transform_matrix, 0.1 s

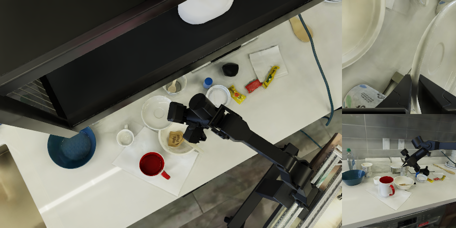R 555 77 151, 65 29 -70, 59 38 71, 4. Camera 466 217 1358, 8 -11 -99, -78 -62 0
matrix: -0.476 0.592 0.651 0.555 0.877 0.381 0.294 0.077 -0.074 0.710 -0.700 0.151; gripper: 0.004

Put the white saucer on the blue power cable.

matrix: -0.473 0.591 0.654 0.515 0.878 0.376 0.295 0.082 -0.072 0.714 -0.697 0.190; gripper: 0.000
